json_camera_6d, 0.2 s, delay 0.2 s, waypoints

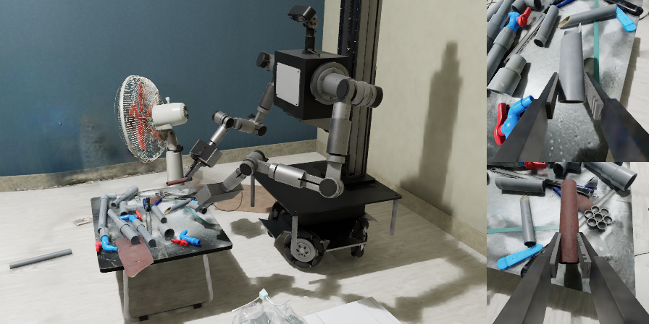R -246 68 2015, -59 80 -12, -55 -29 79, 16. L -160 177 1740, -56 51 65, 72 -10 69, 26. Base. Camera 845, 0 -94 -34
{"right": {"position": [-0.246, 0.068, 2.015], "rotation": [-0.592, -0.531, -0.607, -0.547, -0.288, 0.786], "gripper": 0.016}, "left": {"position": [-0.160, 0.177, 1.740], "rotation": [-0.413, -0.856, 0.312, 0.719, -0.096, 0.688], "gripper": 0.026}, "base": [0.000, 0.000, 0.000]}

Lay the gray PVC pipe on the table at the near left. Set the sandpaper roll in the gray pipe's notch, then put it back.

{"right": {"position": [-0.248, 0.067, 2.046], "rotation": [-0.597, -0.534, -0.599, -0.534, -0.292, 0.793], "gripper": 0.000}, "left": {"position": [-0.147, 0.190, 1.716], "rotation": [-0.443, -0.853, 0.276, 0.725, -0.159, 0.670], "gripper": 0.000}, "base": [-0.001, 0.000, 0.000]}
